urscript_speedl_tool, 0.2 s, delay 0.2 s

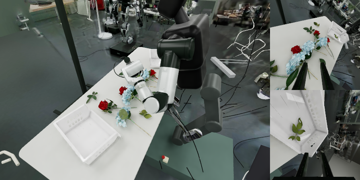R 386 666 1402, 39 69 61, 37 -73 58, 31. L -11 588 863, 4 64 76, 89 -37 27, 31. Camera 880, 0 66 75, 100 1 0

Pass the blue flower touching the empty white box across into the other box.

speedl(in_tool([-0.001, -0.003, 0.000, 0.00, 0.00, 0.00]), a=5) # right
rq_move(161) # right
speedl(in_tool([-0.291, -0.197, -0.008, 0.69, -0.34, -0.62]), a=5) # left
rq_move(162) # left
